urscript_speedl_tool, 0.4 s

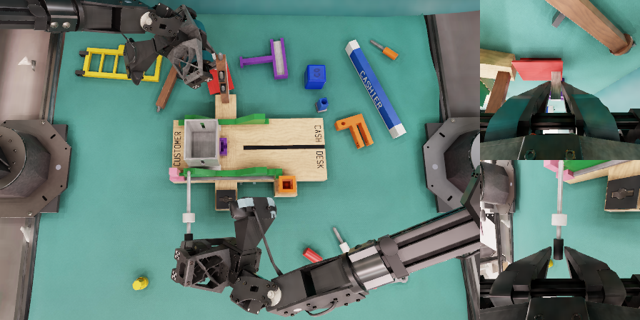R -88 589 -25, -67 68 30, 72 69 5, 14. L -59 624 351, 47 87 12, -25 1 97, 13. Camera 673, 0 98 22, 100 0 0

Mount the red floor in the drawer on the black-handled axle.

speedl(in_tool([0.000, 0.000, 0.000, 0.00, 0.00, 0.00]), a=5) # right
rq_move(255) # right
speedl(in_tool([-0.002, 0.016, -0.070, -0.05, -0.07, -0.16]), a=5) # left
rq_move(255) # left
